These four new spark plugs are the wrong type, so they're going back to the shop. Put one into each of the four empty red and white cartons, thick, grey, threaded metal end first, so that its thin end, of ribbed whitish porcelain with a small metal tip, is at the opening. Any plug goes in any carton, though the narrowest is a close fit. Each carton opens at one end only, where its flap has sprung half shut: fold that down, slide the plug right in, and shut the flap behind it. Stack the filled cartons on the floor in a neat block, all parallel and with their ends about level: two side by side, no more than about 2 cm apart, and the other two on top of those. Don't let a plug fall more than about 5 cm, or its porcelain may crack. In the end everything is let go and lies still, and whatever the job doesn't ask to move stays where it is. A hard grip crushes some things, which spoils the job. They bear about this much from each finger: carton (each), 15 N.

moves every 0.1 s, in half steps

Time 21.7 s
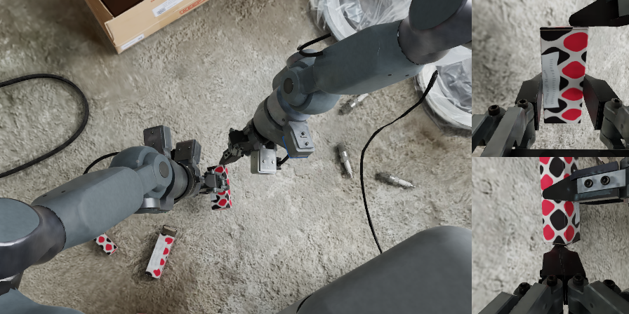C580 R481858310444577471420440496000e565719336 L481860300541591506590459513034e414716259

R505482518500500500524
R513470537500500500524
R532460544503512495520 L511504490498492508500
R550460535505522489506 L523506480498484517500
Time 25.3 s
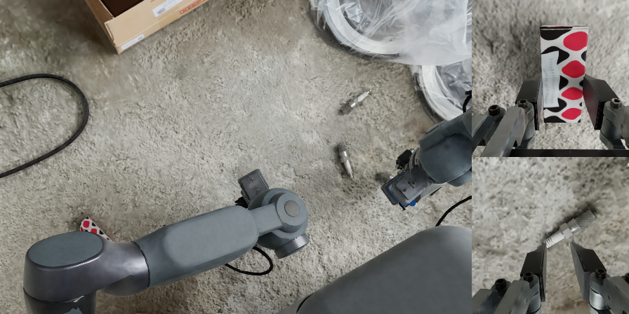C580 R571860300498600503441497581024e619710323 L503865281498600505587500550033e430743251

R506500501 Le499510484
Le498510486
hold
R498500504
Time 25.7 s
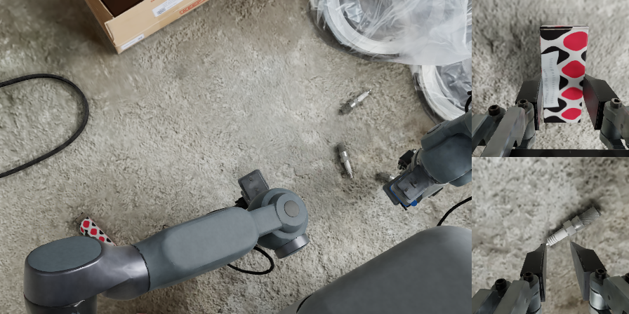C580 R572860300499600503442497581024e619710323 L503866281498600504587500550033e430744250

R498500504
hold
hold
hold
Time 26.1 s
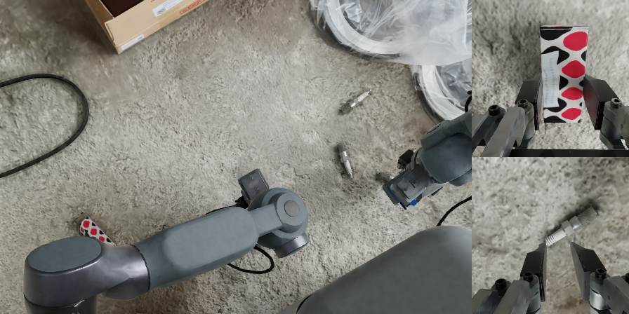C580 R572860300498600503442497581024e619710322 L503865281498600505587500550033e430744250

hold
R500500500500510500500 L501512498
R500500500500520500500 L501524498
R501500503501524498500 L501522498
R501500503501522498500 L503514499
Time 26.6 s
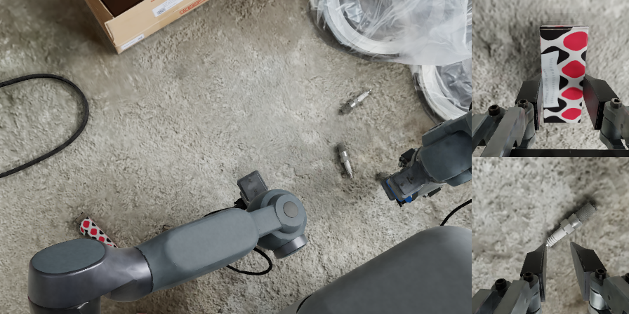C580 R572860300499600503454497589024e621710321 L502869281498600504586500550033e431746249

R499500502500522500500 L504506502e505514485
R500500500500524500500 L504502500e503514484
R502500501500524500500 L504502497500498500514
R500500500500522500500 L500500500500500500507
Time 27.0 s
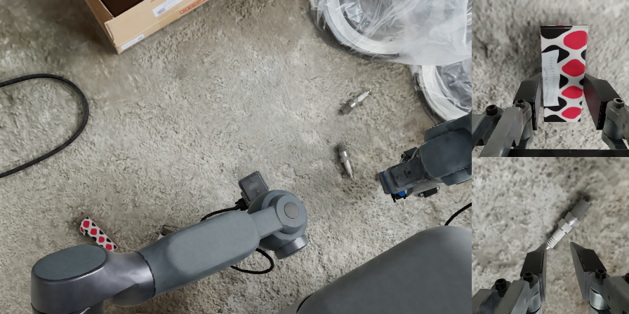C580 R571860300500600503469497595024e623711319 L502869281498600505587500550039e431747247

R502500501500522500500 L502484501
R499500502500522500500e499500502 L502468501
R501500503501522498500e496498503 L495454502e478492485
R499500502502522501500 L489450499e472492480
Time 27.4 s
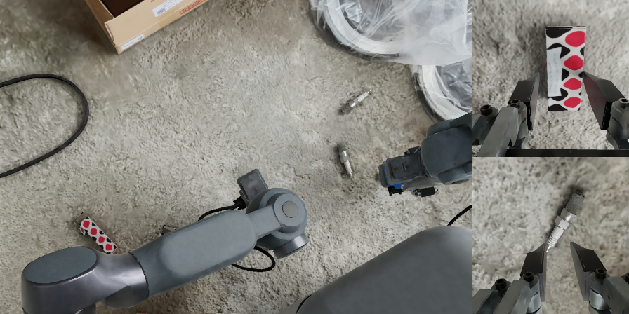C580 R571860301500600503486497599024e623711318 L501863281497600504587500550041e428745246

R498500499500520500500 L467466491501512498500
R501500498500518500500 L446484487501526498500
R497500501500514500500 L437496488499524502500
R499500497500514500500e494496508 L441498485499526502500
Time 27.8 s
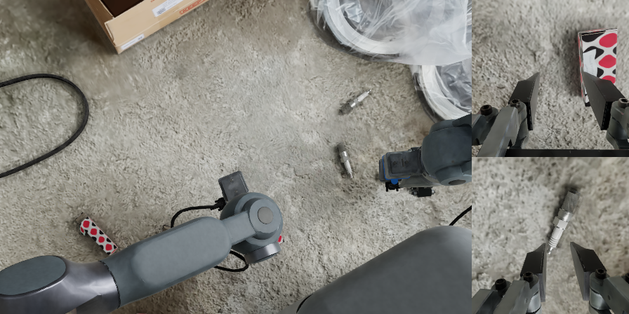C580 R571860300501600503499497600024e624712317 L491860278498600505593500536041e419740242

R498500499500518500500e490496511 L439500484498530499500
R497498501500514500500 L438502486498524499500e461472475
R498498499500512500500 L437500488500524500500e462474473
R498500499500516500500 L437500483500528500500
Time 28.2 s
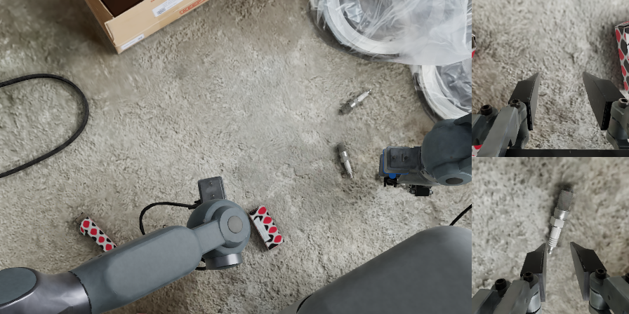C580 R571860301502600503510497599024e623711318 L479860275500600504599499517041e412734239

R496500498500514500500 L441500485499524502500
R498500499500514500500e491496509 L440500487497524501500
R498500499499516502500e490494511 L436502485498530499500
R497500501500512500500 L435502487499524502500
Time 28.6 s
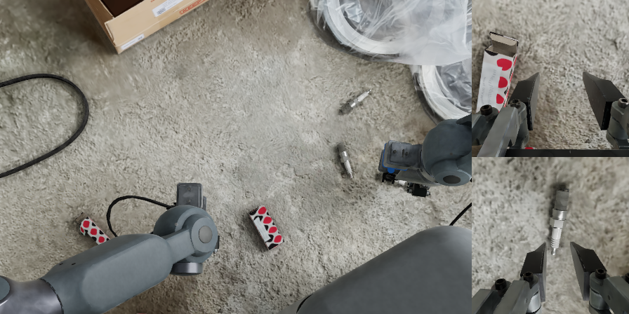C580 R571860301502600503522497598024e623711318 L467861273500600503600500498041e406726236

R500500500500512500500 L442502483499522502500
R498500499500512500500 L449502486500522500500
R498500499500512500500 L449502486497518501500
R498500499500508500500 L460500490497514501500
